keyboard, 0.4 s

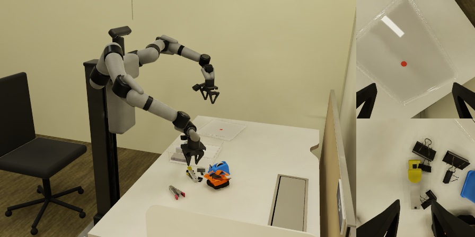R 66 771 1510, -4 99 12, 93 -1 37, 37. L 191 654 2123, 0 100 0, -42 0 91, 89. Camera 850, 0 34 94, 100 0 0

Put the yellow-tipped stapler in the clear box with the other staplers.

R> f3 w1 x1
